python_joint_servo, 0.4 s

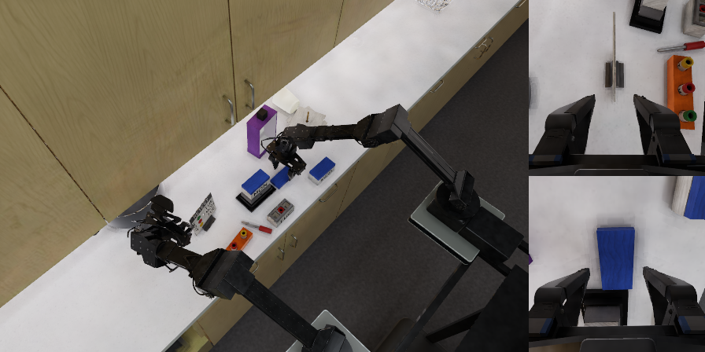R joints 21 54 -21 0 57 109, 496 -106 39, -1 -1 -100, -100 -2 1, 63. L joints 14 53 -27 -47 75 107, 549 287 129, 10 -70 -71, -97 -23 9, 45. Camera 29 487 1264, 35 -37 -86, -71 -70 1
right.servo_j([0.359, 0.946, -0.368, -0.003, 0.991, 1.895])
right.gripper.move(0.063)
left.servo_j([0.248, 0.921, -0.480, -0.822, 1.306, 1.861])
left.gripper.move(0.045)

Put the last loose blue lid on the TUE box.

right.servo_j([0.361, 0.992, -0.378, -0.002, 0.956, 1.899])
right.gripper.move(0.065)
left.gripper.move(0.046)
